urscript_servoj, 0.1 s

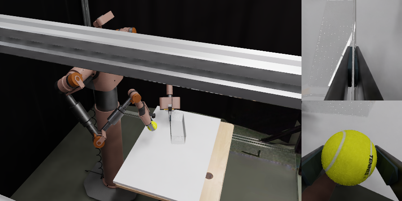R joints 123 -89 -127 -107 15 107 20, 375 -90 121, 38 18 -91, 41 -91 0, 65. L joints -105 -72 145 -107 -31 60 16, 446 96 56, 23 -61 -76, -95 -32 -4, 2. Camera 865 -1476 1328, -28 78 -56, 94 34 0
servoj([2.1405, -1.5543, -2.2189, -1.8697, 0.2674, 1.8727, 0.3497]) # right
rq_move(44) # right
servoj([-1.8244, -1.2513, 2.5244, -1.8651, -0.5431, 1.0459, 0.2809]) # left
rq_move(249) # left

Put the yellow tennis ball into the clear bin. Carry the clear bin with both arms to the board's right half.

servoj([2.1449, -1.5538, -2.2204, -1.8739, 0.2692, 1.8772, 0.3510]) # right
rq_move(73) # right
servoj([-1.8650, -1.2347, 2.5301, -1.8318, -0.6400, 1.0348, 0.3702]) # left
rq_move(255) # left
